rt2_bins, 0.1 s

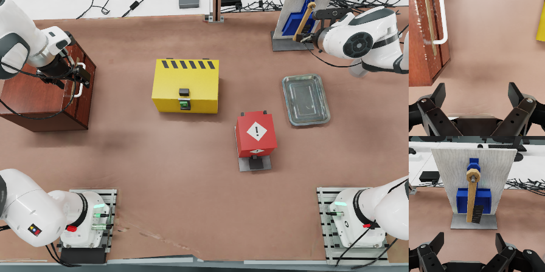R 652 -396 218, 71 -1 -70, -1 -100 0, 88. L 404 483 303, 0 0 -100, -1 -100 0, 88. Camera -39 5 1038, 32 4 -95, -1 -100 -5

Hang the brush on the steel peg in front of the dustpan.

0 128 128 128 128 128 128 0 128 128 128 128 128 128 1
